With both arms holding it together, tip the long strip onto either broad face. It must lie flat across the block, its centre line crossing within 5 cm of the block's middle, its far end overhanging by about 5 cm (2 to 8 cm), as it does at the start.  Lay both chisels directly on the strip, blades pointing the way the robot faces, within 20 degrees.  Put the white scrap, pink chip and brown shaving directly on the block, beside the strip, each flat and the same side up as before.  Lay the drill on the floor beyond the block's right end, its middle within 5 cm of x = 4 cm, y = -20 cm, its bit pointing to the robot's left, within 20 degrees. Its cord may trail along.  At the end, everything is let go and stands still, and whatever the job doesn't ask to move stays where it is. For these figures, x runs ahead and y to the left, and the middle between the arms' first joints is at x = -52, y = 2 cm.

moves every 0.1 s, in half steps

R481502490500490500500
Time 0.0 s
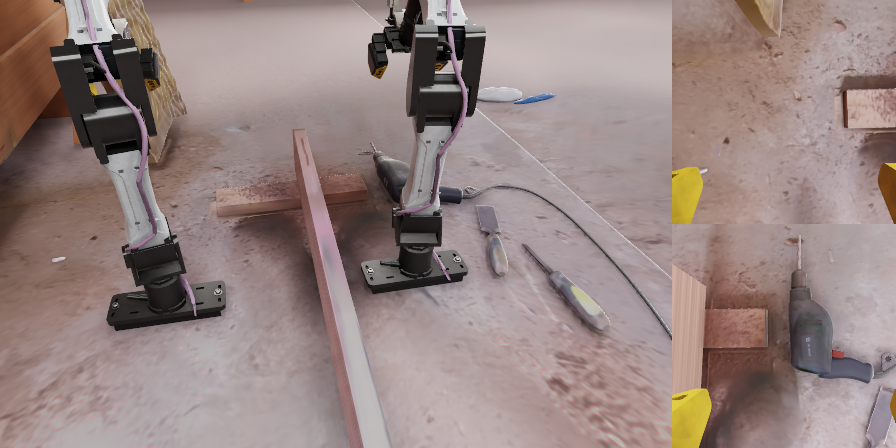C536 R533581496490588546598501520095 L399580471491588547598499521094

R465504480499480498500
R440506466497468497500
R425504454497460497500
R440502456499466498500
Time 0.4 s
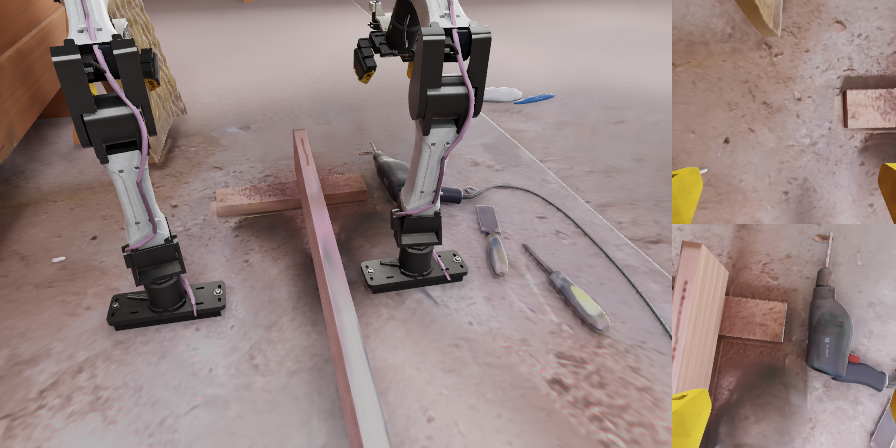C536 R524582493484589543594500535095 L399580471491588547598499521094

R442504452497466497500
R439508449497462497500
R444508455496466498500
R445506450496464498500
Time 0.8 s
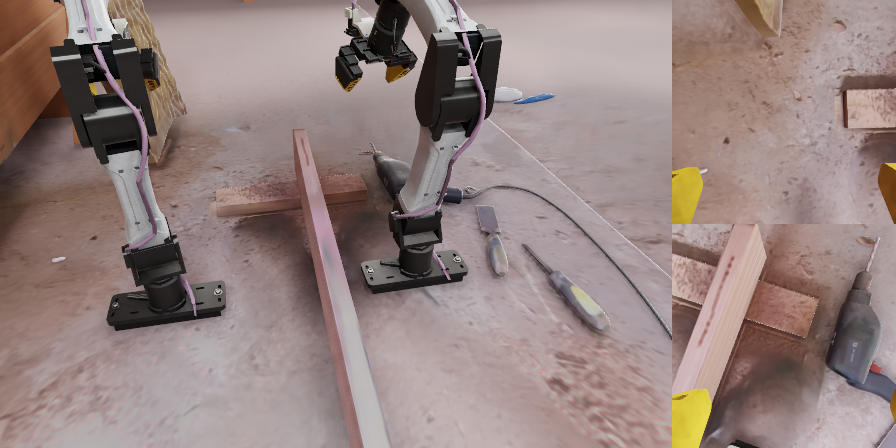C536 R515583487477589539586499551095 L399580471491588547598499521094

R441506445496462498500
R449506452496466498500
R450506443496464498495
R450506440496462498495
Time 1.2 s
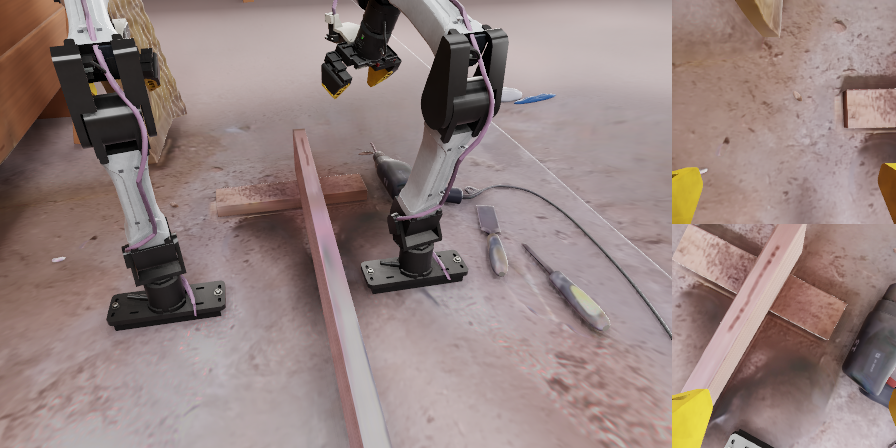C536 R506584481472590533575499566092 L399580471491588547598499521094

R459504445496468498500
R460504440496464498500
R458506434495462497500
R464506441496468498500
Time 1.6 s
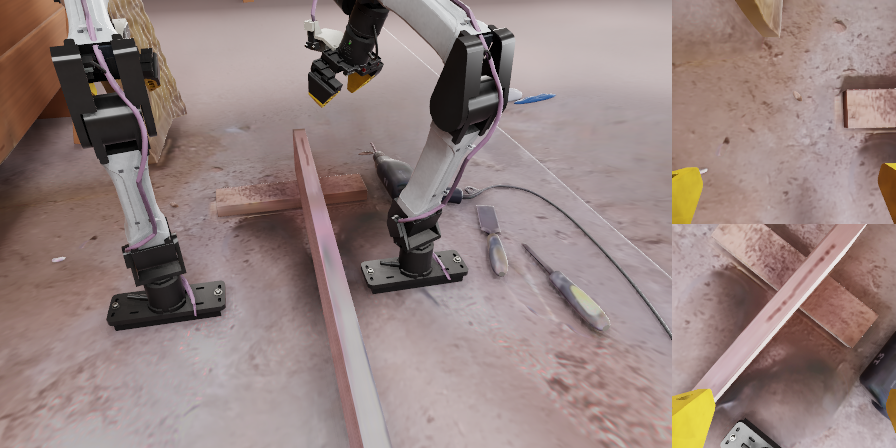C536 R497585473467591526561499579091 L399580471491588547598499521094

R466506435496466498500 L511504501
R468504430497466500500 L523506502497500500500
R470502434498468501500 L521506500
R472504427498466501500 L531506500497498500500
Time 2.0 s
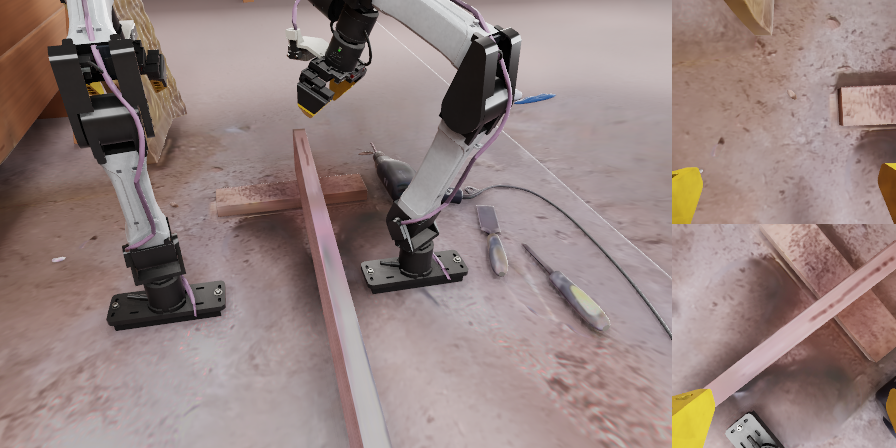C536 R491585464463591520546499589091 L402581472492588546598499519094

R473504424497466503500 L540512498494496500500
R475504430497468503500 L539512496
R478502427498468504495 L540510495496494498500
R478502421498468504495 L538508492497492500500
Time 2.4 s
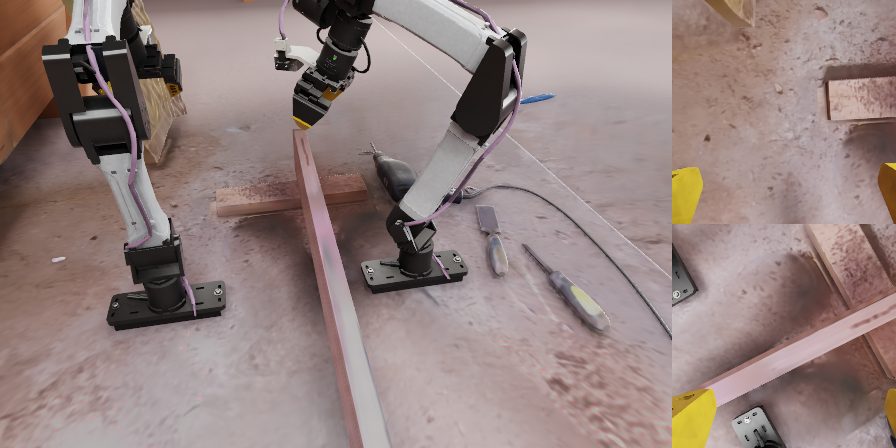C536 R487586452460591512527499596088 L409583472493590543599499517094

R481500427498472504500 L533506493497492500500
R482498426498472504500 L539510493497494500495
R485500426498472504500 L539510493494492500495
R486502431498474504500 L536510493494492500500
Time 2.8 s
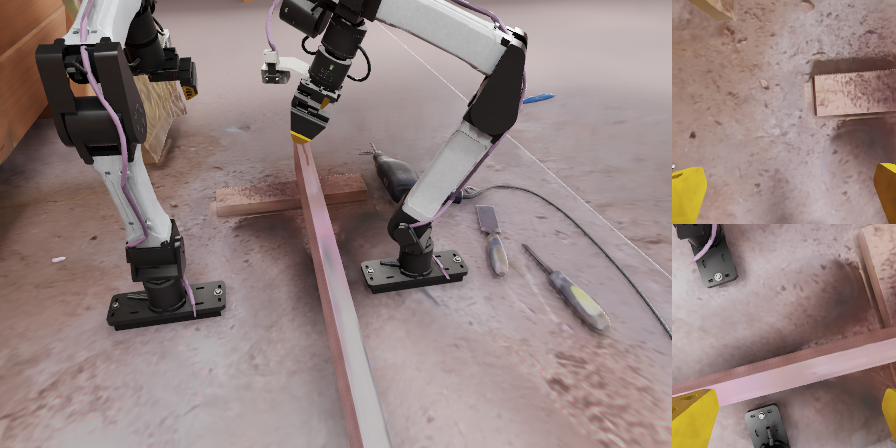C536 R483587439458591503507500600086 L417585473494591542599499516090

R489500428500474506500 L536510493494492500500
R489500425500472506500 L536516493493492501500
R492500434500476506500 L532518491490492501500
R495500431500474506500 L535522494490492501500
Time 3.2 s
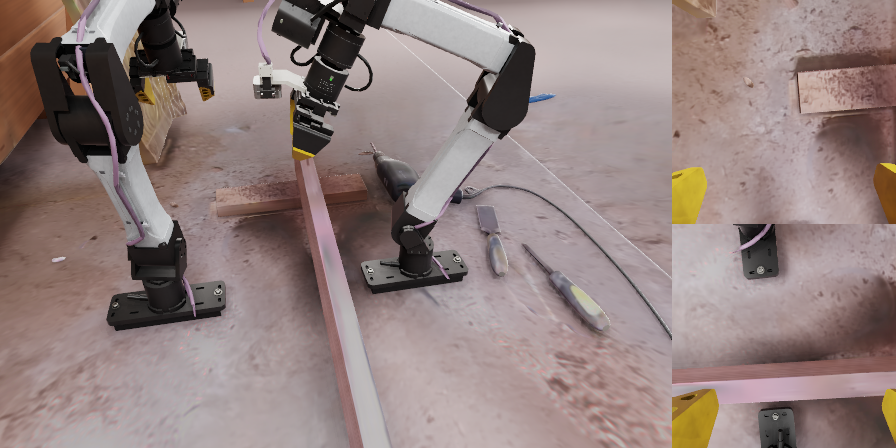C536 R482588427457590495488500599086 L424586473495591541599499515090

R496502427500472506500 L535522494488490502500
R497500434500476506500 L532520494488492502500
R502502433498474507495 L535522494488492502500
R503502429496472508495 L536522493488492502500
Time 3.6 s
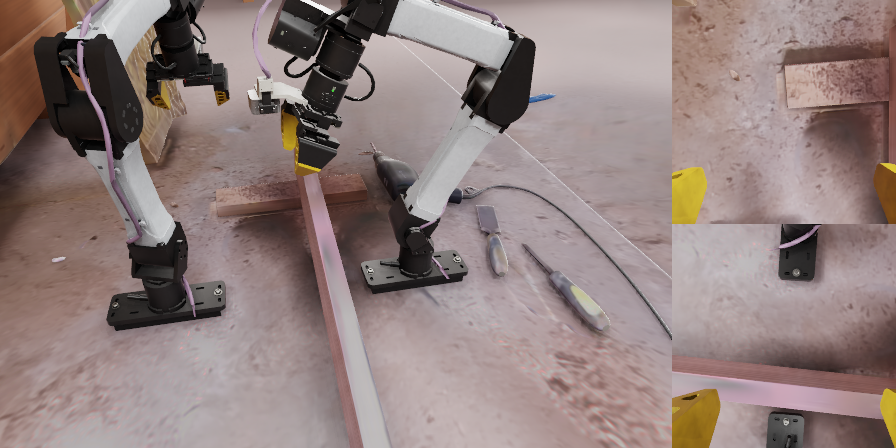C536 R482589415458590487471500596084 L431588474495593537599499516090

R504502439495476507500 L530518493491492502500
R506500435494474508500 L533520493490492501495
R506500430492470509500 L535522494488492502495
R508500438494474508500 L526520494490494503500
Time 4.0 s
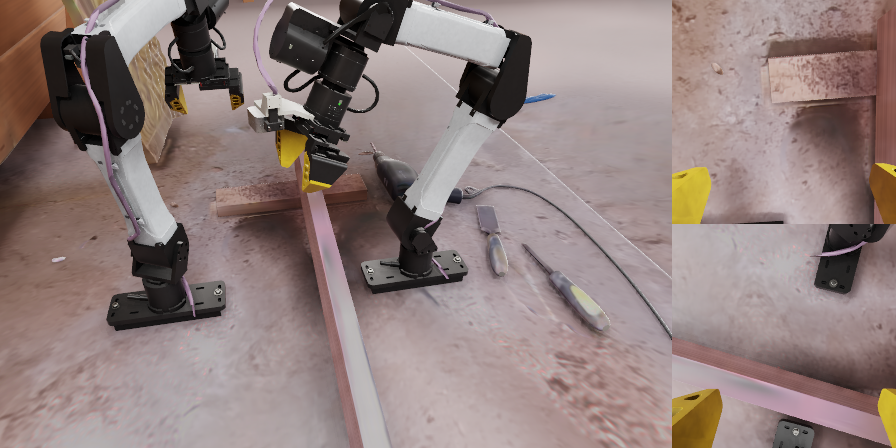C536 R483590404459589479454500589082 L438591474496594534599498515085

R511500436492472509500 L533520496490494503500
R515500427491468508500 L535518494491492502500
R515500437491472508500 L527514495493494504500
R517500433490470506500 L533516496491494502500
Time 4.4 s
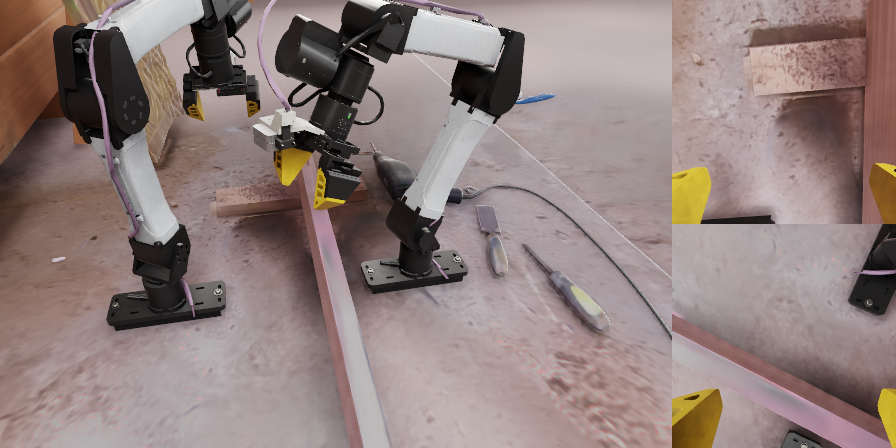C536 R486592395461587471440500580082 L445594474497595530599499515085

R519502426488466507500 L534514497493494504500
R520500434490470506500 L528510500494494502500
R523502428488466507495 L534510500494494502500
R525502424488464507495 L534510500494494502500
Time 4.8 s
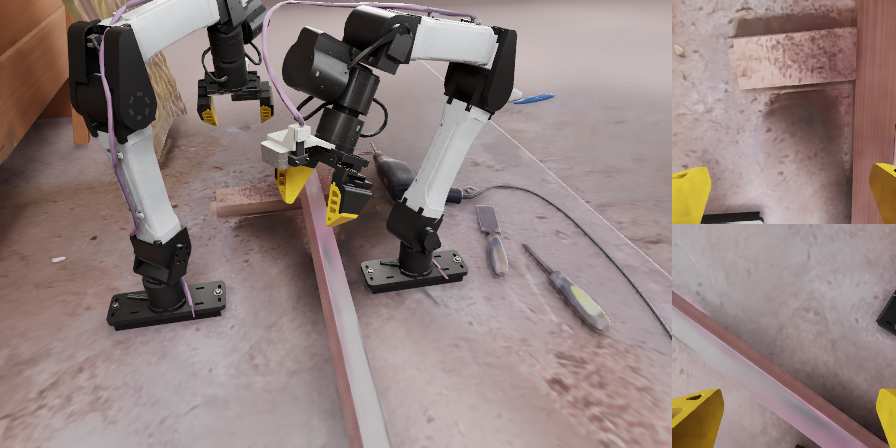C536 R489593385465586462428501569079 L451597474497596526599499515085

R523502431490468506500 L528508500494494502500
R524504425488464507500 L536514499494496502495
R523508421489462509500 L537514500494494502495
R520508431491466508500 L531510500496496501500
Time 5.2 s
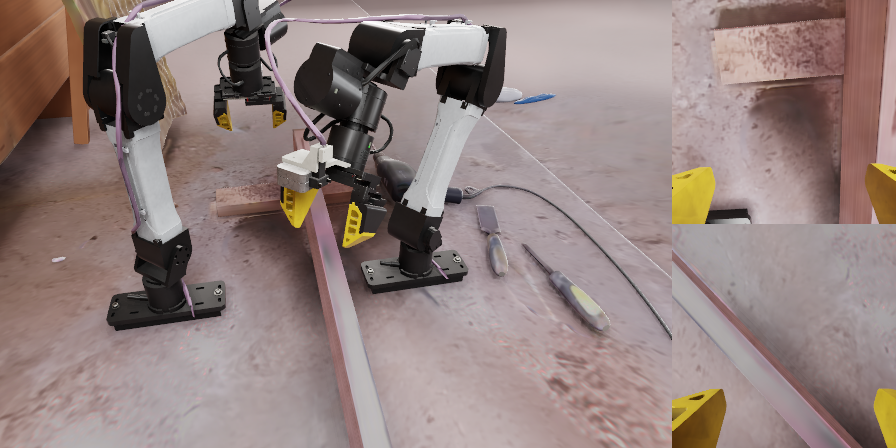C536 R494595375470584454417501555078 L458600474496597523599500515081

R521510425490464506500 L537512503496496501500
R520510421488460507500 L539514503496494501500
R520510431490464506500 L535512504496496501500
R522514427487462506500 L539516503494496500500
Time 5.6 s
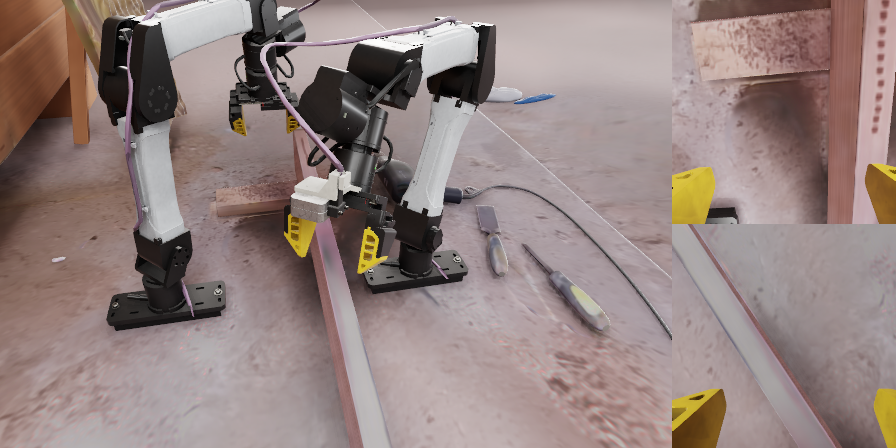C536 R497599365477582448409500541078 L464604475496598520599501515081

R524516420484460506500 L539516503494496500500
R523512428485464504500 L535512502
R523516421481462503500 L543516501496498498500
R523518418478458502500 L544518502493496498500
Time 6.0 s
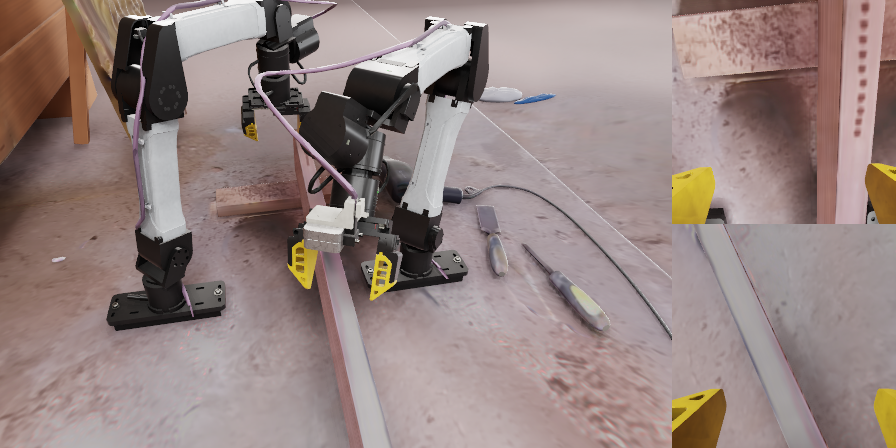C536 R499603355485580442403501525078 L470607475496598518599502515081

R522514427480462504500 L538516502493496498500
R524518423480460504500 L541518502493496498495
R525514424477462504500 L537518498493496498495
R525516427478462502500 L538516499494498500500
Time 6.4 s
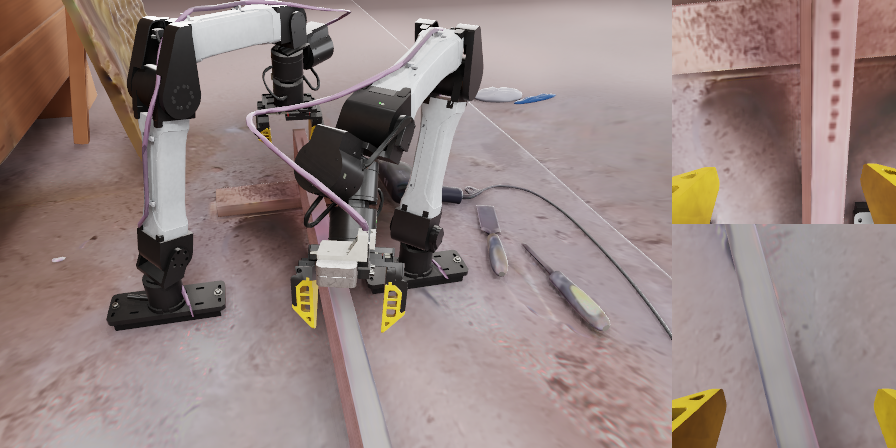C536 R502609346495576436400502509078 L476610476496599516599501515076

R520508446483470501500 L526510499
R517502452483474501500 L521510500
R518500456484476503500 L517508499496496498500
R519506458486476502500 L520508499
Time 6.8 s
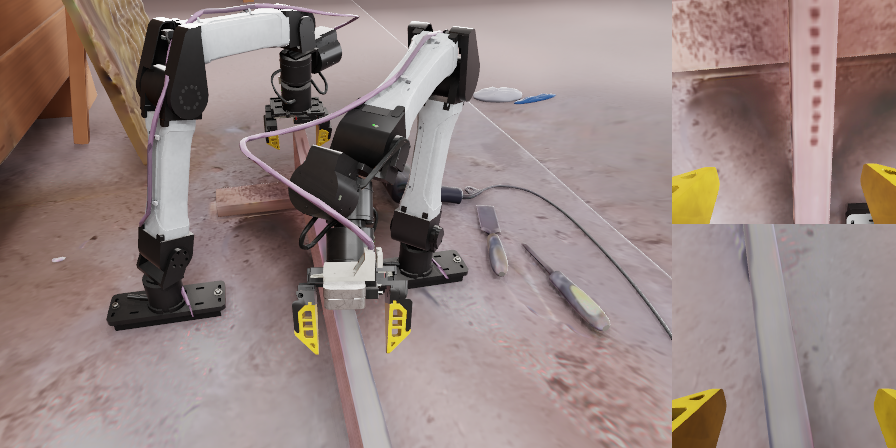C536 R503611340501573432400501499078 L479612476497599515599501515076

R520510465489478499500 L519508497
R517506470489480499500 L516506497494498500500
R517502473490482501500 L513506497
R517502473490484501500 L513504497
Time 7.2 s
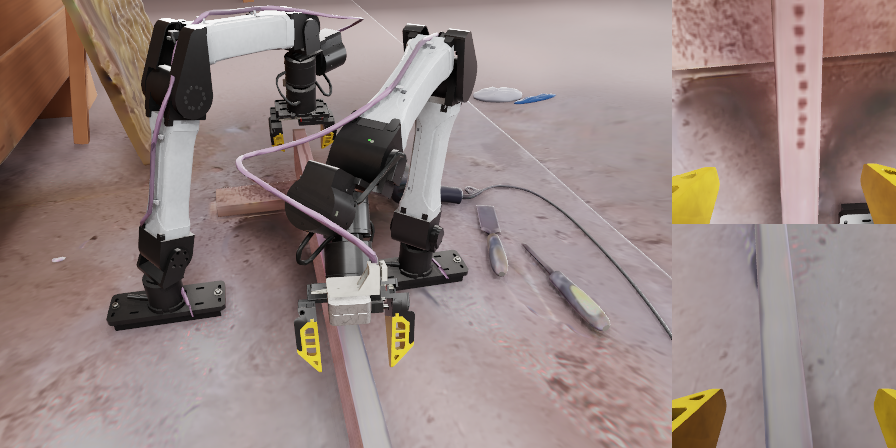C536 R504613336506571430400501493078 L482613477498599514599500515076

R518504475492484499500 L512506495
R516506476492484499500 L512506495
R516504482493486498500 L507504496
R515500487493490498500 L506502498
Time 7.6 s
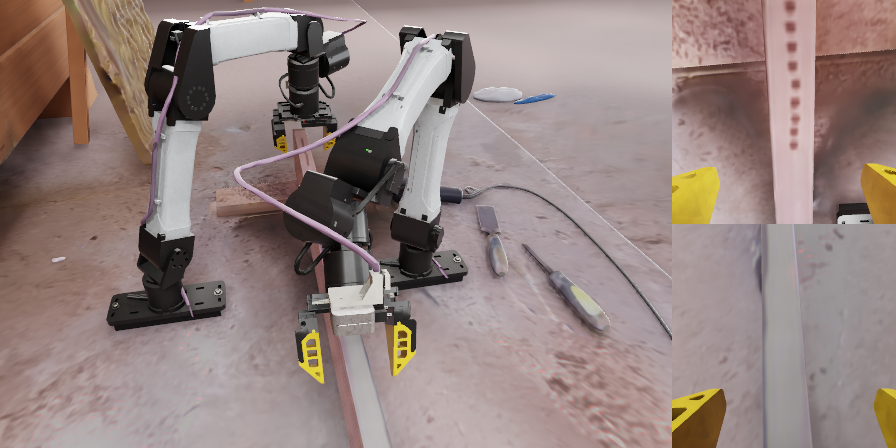C536 R504614334508570429401500489078 L483614477498599513599500515076

R515498490496490498500 L503500497
R514496491496492498500 L503500497
R512496493496492498500 L502500496
R512496493496492498500 L502500496
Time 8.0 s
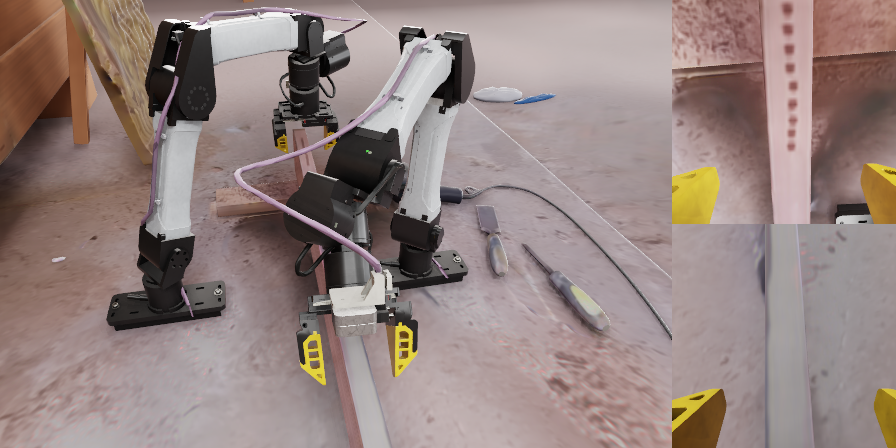C536 R505614334509570429401500488078 L483614477498599514599500516076

R510496494496494498500 L502500496
R506498495 L502500496
R503498497 L498502494
L495502494
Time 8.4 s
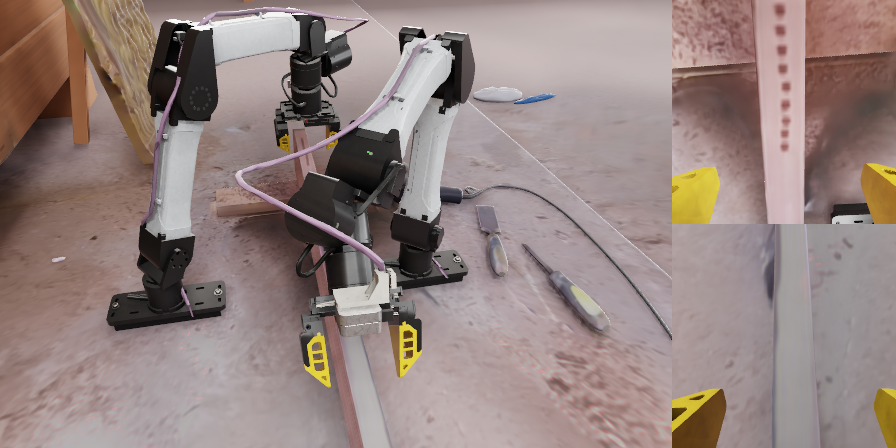C536 R506613333511568428401501485078 L484614477498599514599499516076

L495502497
L495502497
L496502498
hold
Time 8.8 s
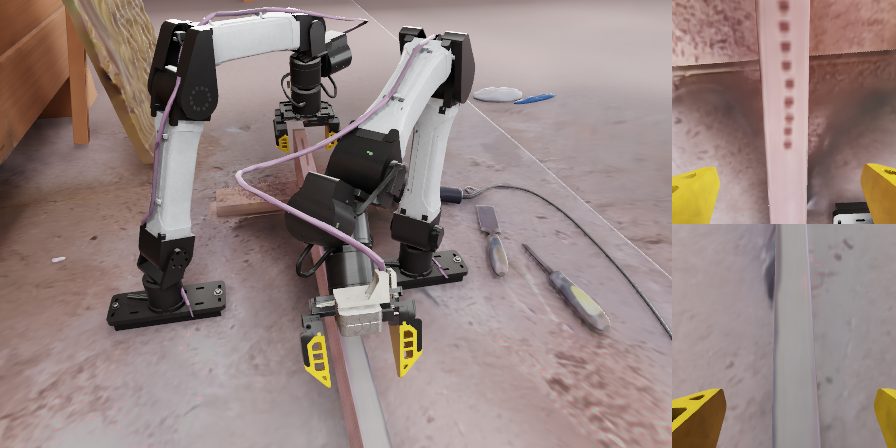C536 R506613333511568428401501485078 L484614477498599513599500516076

hold
hold
R501516502500500500487 L499516498498500501490
R501532502500500500487 L499532498498500501490
R501540502500500500479 L499546498498500501480
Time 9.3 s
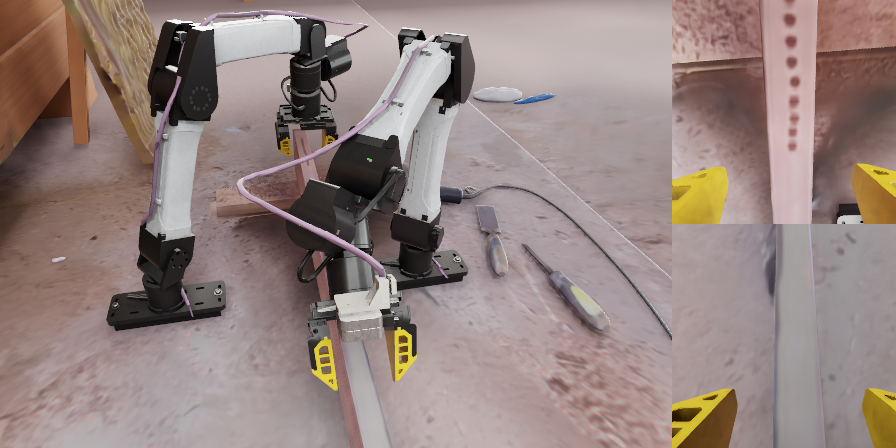C536 R507617334512569428401501485063 L483617476496599511599502516063

R499536498500500500486 L503544503502500499485
R496524493497500503492 L508534509506500495492
R496514493 L510522512508500494500
R496512493 L509516511508500494500
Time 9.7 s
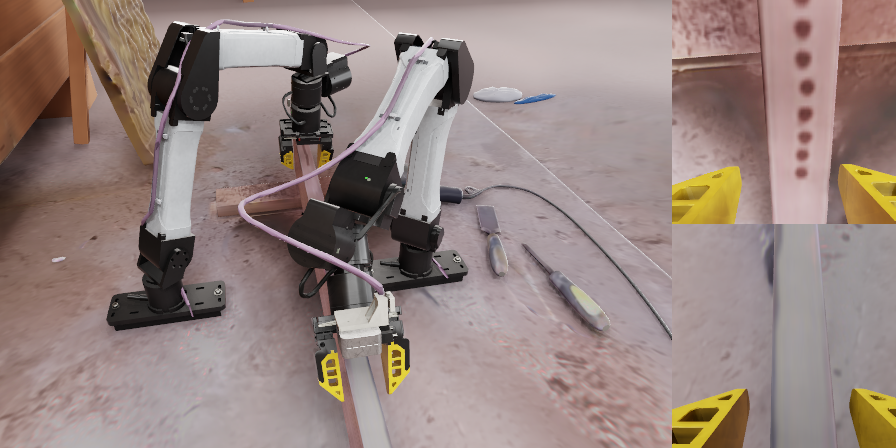C536 R507622334512569429401502485053 L483624475495599509599504516052

R498510494 L509510511508500494500
R498512494 L506512508506500495500
R499514496 L506510508506500495500
R497514497 L505512506506500495500
